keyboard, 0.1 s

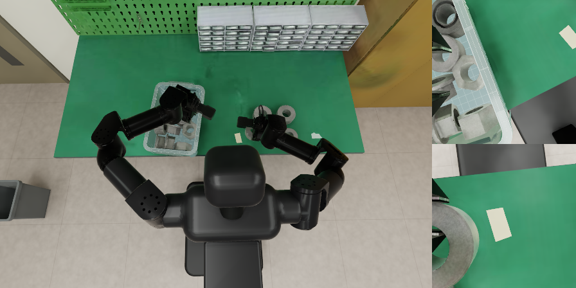R 201 1171 435, -15 99 2, 12 0 99, 32. L -133 1035 484, 0 100 0, -46 0 -89, 46. Camera 1261, -1 95 32, 100 1 0

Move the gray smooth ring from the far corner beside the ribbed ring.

R> d11 f1 s2 e1 x16 L> x1
